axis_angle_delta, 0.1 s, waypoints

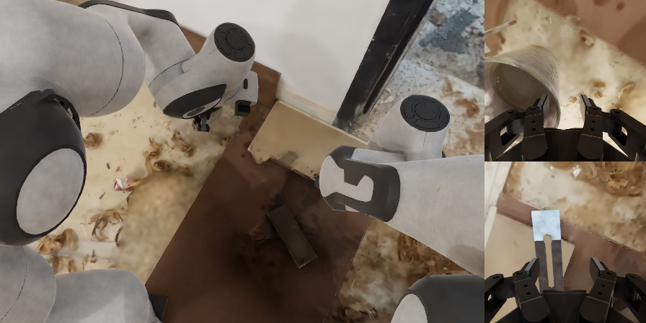R 381 -214 83, -2 -2 -100, -99 -14 3, 63. L 458 183 92, 4 29 -96, -97 -22 -11, 40. Camera 59 -19 946, 34 8 -94, 24 -97 0

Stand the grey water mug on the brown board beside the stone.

right position: 0.9 0.3 -0.2; rotation: 0.47 -0.28 0.84 3.5; gripper: 6.3
left position: 0.6 -0.1 0.1; rotation: 0.34 -0.74 0.58 0.5; gripper: 0.0
